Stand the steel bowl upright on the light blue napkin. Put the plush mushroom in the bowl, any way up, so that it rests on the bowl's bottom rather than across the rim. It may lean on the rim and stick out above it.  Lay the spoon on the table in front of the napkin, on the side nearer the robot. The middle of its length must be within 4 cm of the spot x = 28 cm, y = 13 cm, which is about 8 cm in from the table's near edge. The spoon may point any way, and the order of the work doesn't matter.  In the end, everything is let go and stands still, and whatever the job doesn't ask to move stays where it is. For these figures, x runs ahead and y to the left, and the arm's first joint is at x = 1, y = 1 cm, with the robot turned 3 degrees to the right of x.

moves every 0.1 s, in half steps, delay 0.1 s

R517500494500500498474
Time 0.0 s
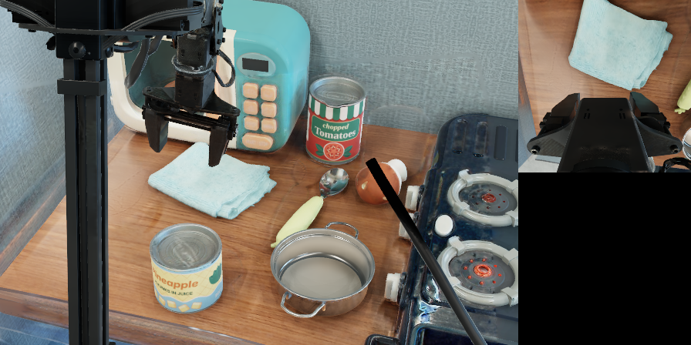C537 R481615413489599505404488526056

R532504488499500496474
R548508472497502496485
R562510460497502494500
R562508460497502494500
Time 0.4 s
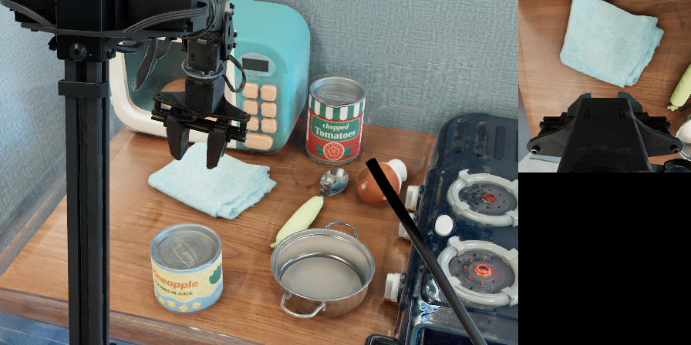C537 R488616408490599505405489528031

R555510451497502494500
R550514442497502494500
R547516435495502491500
R532508458497500494500
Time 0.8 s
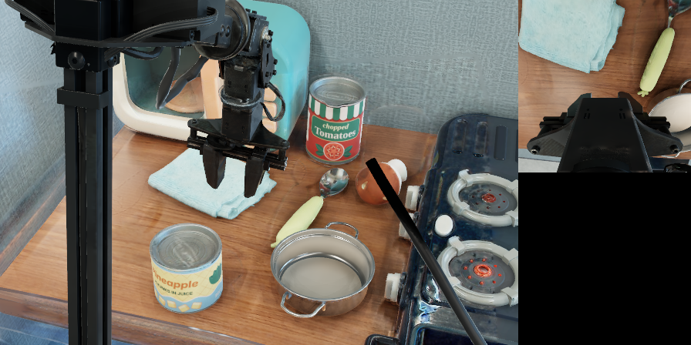C537 R496618399493600504405492530031

R525508465499500496500
R523510465499498496500
R523514461497500496500
R522510467497500496500
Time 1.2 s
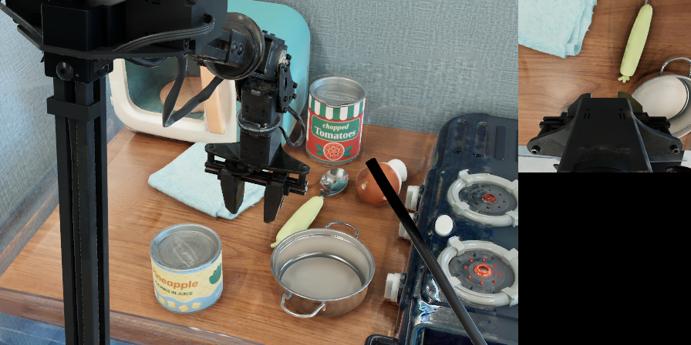C537 R499620392495600505405494531031

R518510472497498496500
R515508480
R510512481
R510512485
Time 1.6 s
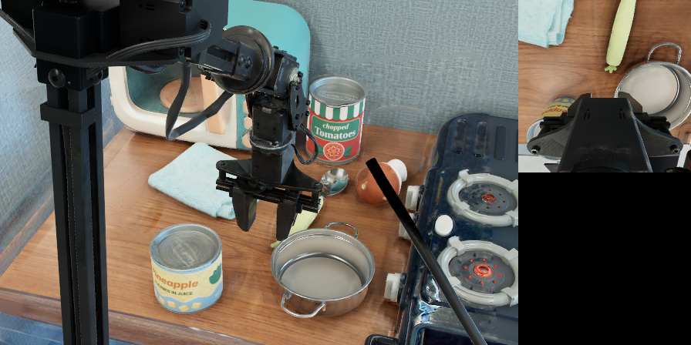C537 R502621388496600505405495532031

R508514485494498497500
R510514485
R508512487
R505510491
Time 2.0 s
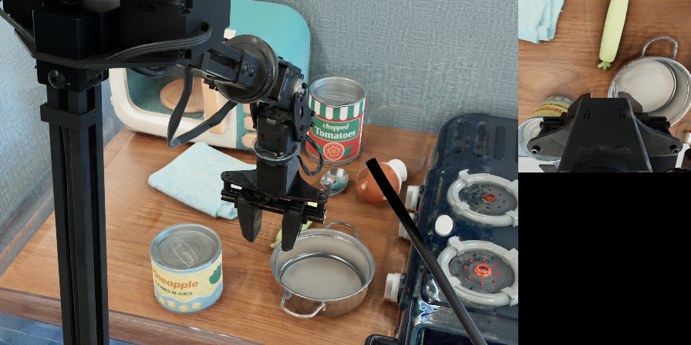C537 R503623386497600504406496532031

R505506495
R502504498
R502504496
R502504498
R502504498
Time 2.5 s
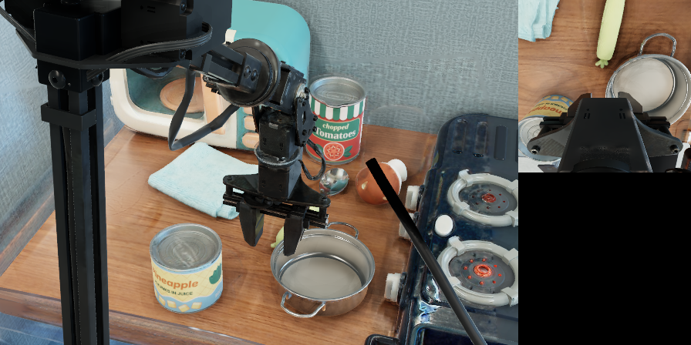C537 R503623386497600504405496532031

R500504498
hold
hold
hold
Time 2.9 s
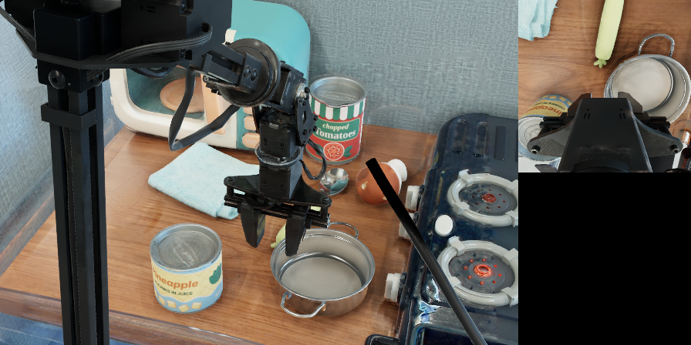C537 R504623386498600503405497531031

R500516500
R500530500
R498540498
R498542498
R500526498498500500470
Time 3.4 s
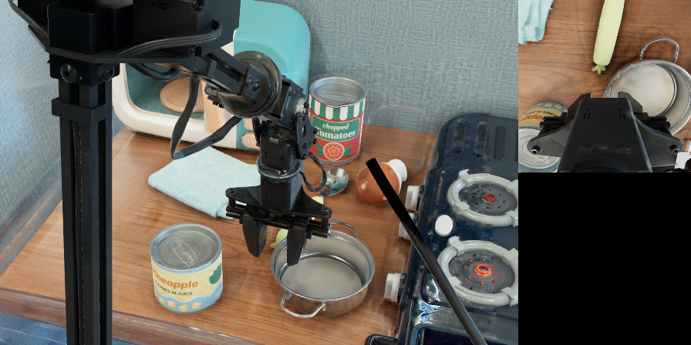C537 R504628386499600505405498531031

R497512496498500502470
R498504498500500500483
R498504498500500500493
R496504498500500502493
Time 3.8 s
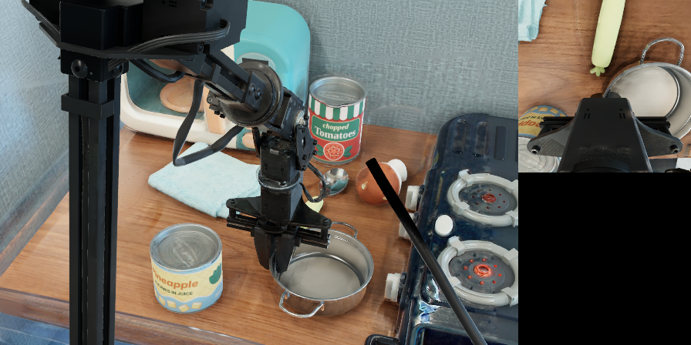C537 R504630386499600504405498531009

R498502500500500502493
R498488500
R498476500
R500456500
R500438500
R501440504
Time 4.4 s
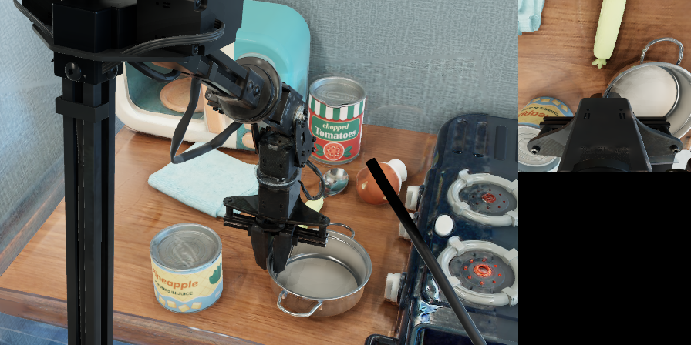C537 R503626383497600500405497530008

R505450509504502497493
R503470508
R503484506
R503490506
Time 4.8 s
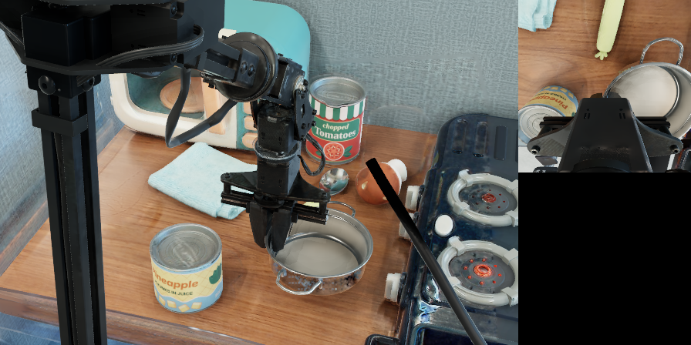C537 R503621384497600501405497530008

R503492504
R503490504
R503490504
R503492504
R502496502
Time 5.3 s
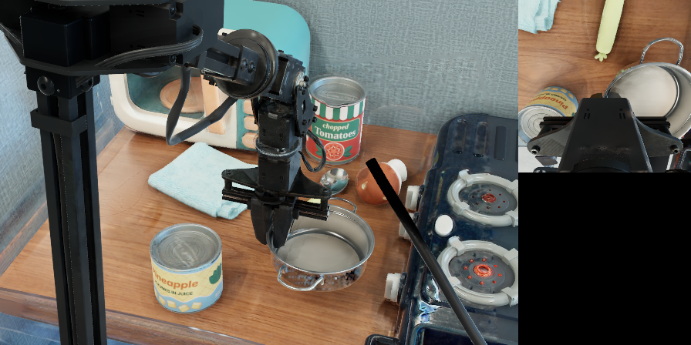C537 R503620385498600502405497530008

hold
hold
R496500516500502500493
R494500531
R487502553500504500493
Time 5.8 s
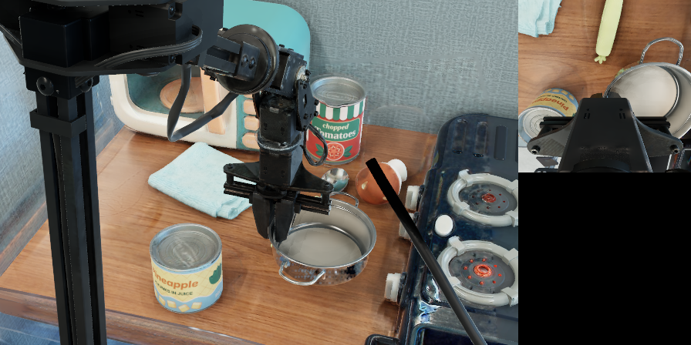C537 R504618388499600504405498532008

R480508564498508502493
R475510557
R465512556498502502493
R456510559500506502493
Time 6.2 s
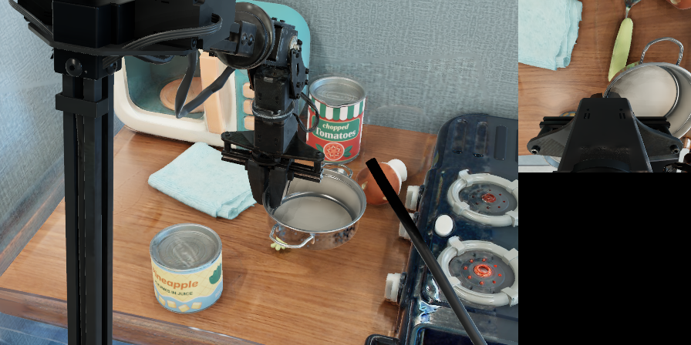C537 R502618399499600504407497537008

R452510560
R446512558498502502493
R440512557498504502493
R439514553498504502493
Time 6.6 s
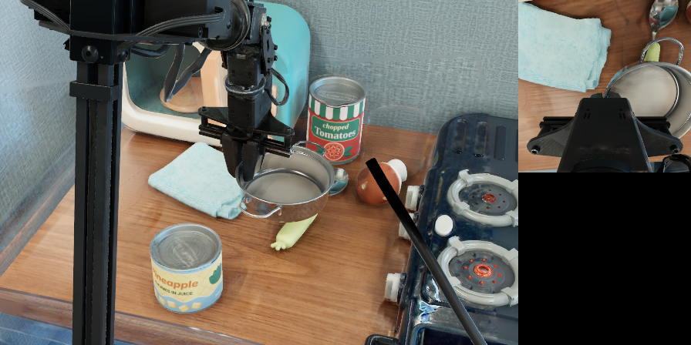C537 R494618410499600504409497541008

R437516550498504502493
R437518552498504502493
R439518551498502502493
R458516529
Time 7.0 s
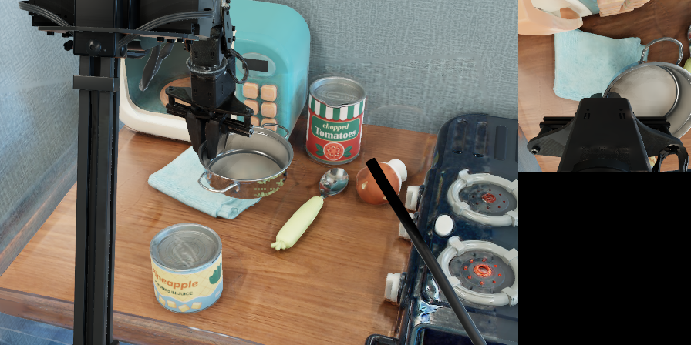C537 R484619421499600504411497545008

R467522522
R471524524498502502493
R474522527
R473524521
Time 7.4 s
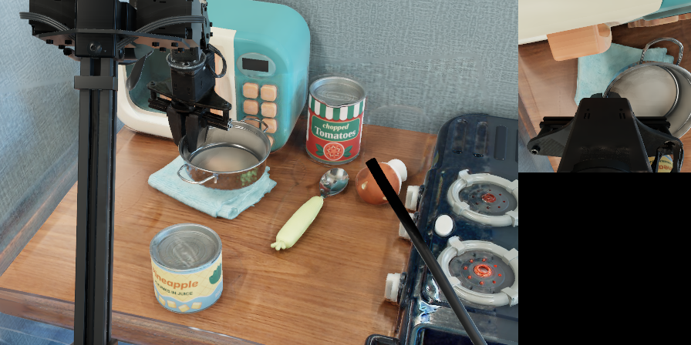C537 R480622426499600504411497545008

R476520515498502502493
R483516510
R487516506
R494520503
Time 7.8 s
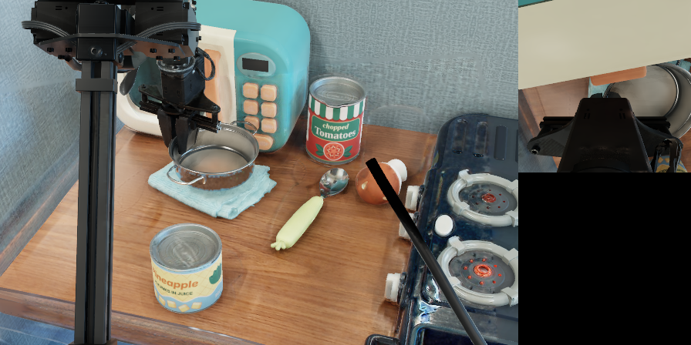C537 R477624428499600503411497546008

R496520501
R498522502
R498520502
R498514502
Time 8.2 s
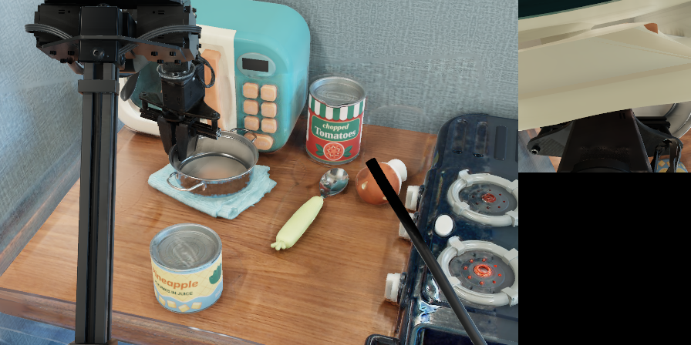C537 R477627428499600501411498546008

R496508501
R496504501
R498506502
R496506501
R496504501
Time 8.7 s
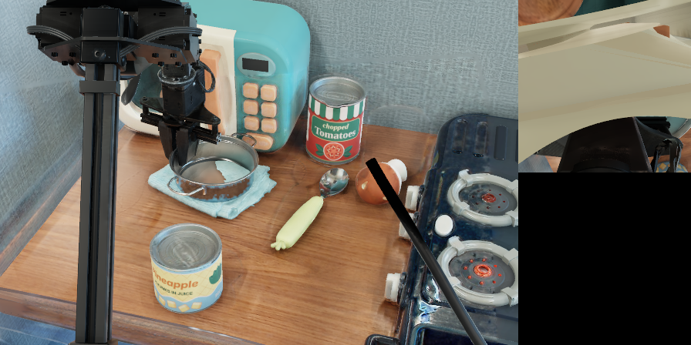C537 R477628428499600501411498546008

R498504500
hold
hold
hold
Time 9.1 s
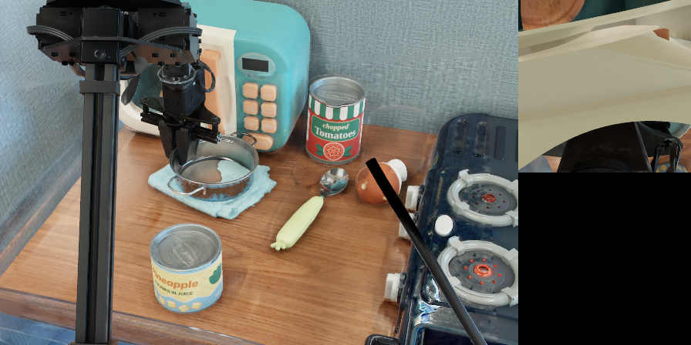C537 R477628428499600502411498546008

R500500500500500500519
R500500500500500500519
R500500500500500500514
hold
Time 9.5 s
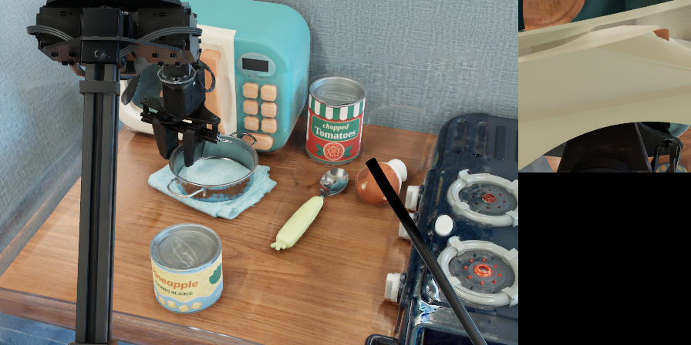C537 R477628428499600502411498546026

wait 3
R500484500
R500466500
R514440500501500496518
R528418500501498492518
R550426500505498491511
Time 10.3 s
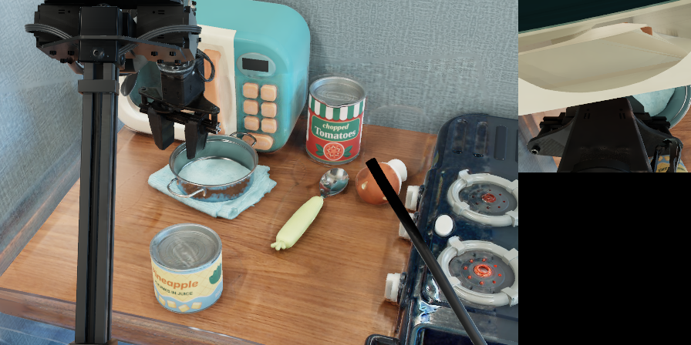C537 R478618428500600502411500545043

R571450497504498488500
R578468492499498490500
R586478491499502490500
R588482491501502490500
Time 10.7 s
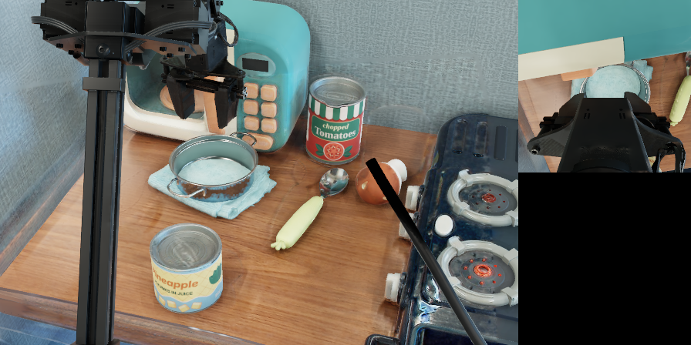C537 R491613427507600503410505543044

R586484491499502490500
R588486489500502488500
R590486489500502488500
R586488489499502490500
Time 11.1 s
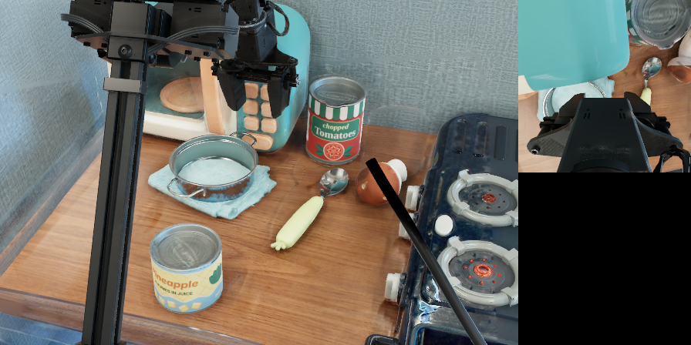C537 R504610427513599504410510542044

R588488489499502490500
R588492487497500490500
R586494487497502490500
R589500485497502490500
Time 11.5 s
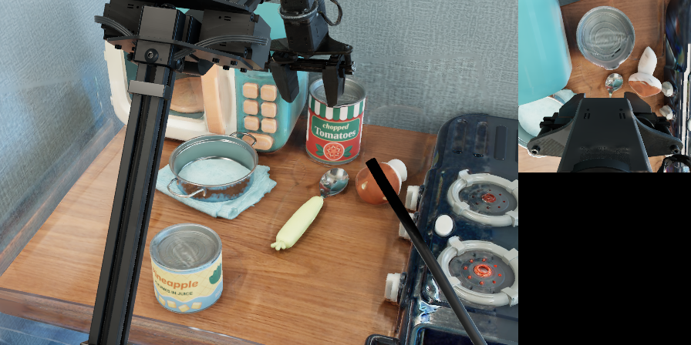C537 R518607426520598506410516541044

R589506485497500490500
R585510485497502492500
R558508487499504494500
R537524491499502494500
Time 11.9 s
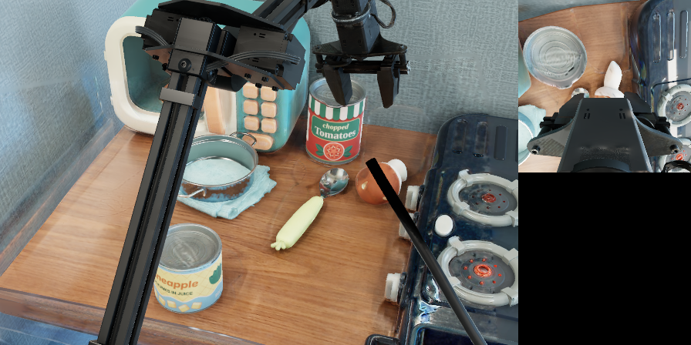C537 R532608425525597506411520542044

R527534493497500494500
R521536495497498496500
R519536490496500498500
R519532490497500496500
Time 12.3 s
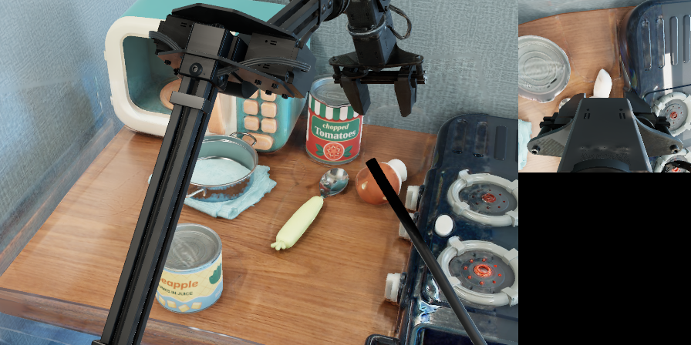C537 R535612425528596508412523541044

R515520492
R507516493
R507518493
R505522491
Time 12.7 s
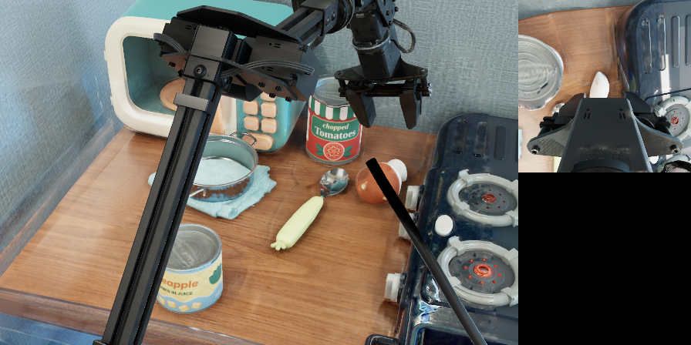C537 R536614425530595508412524541044

R507522493
R507522493
R505518493
R505510493
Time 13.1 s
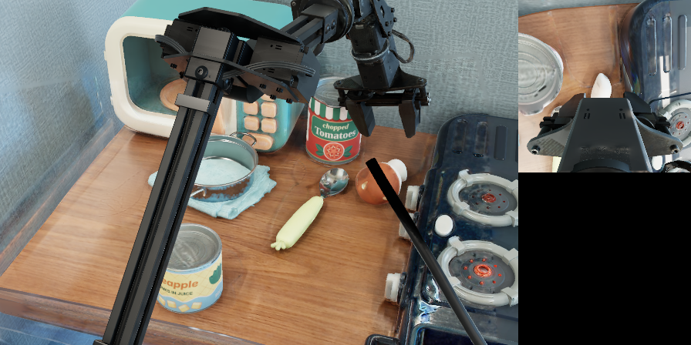C537 R536618425530595508411524540044

R505506493
R507504493
R507504493
R507506493
R505504495
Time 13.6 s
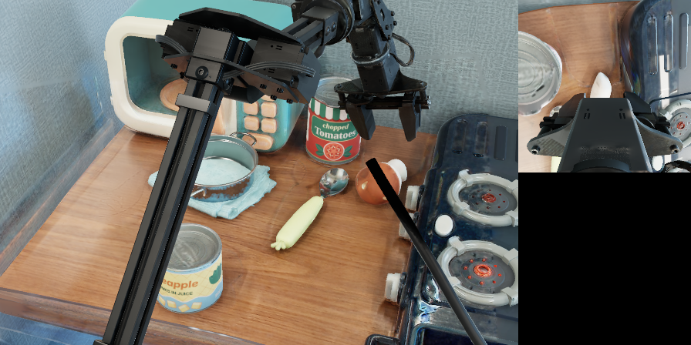C537 R537618425530595507412525540044

R502502496
hold
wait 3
R502514498
R502530496
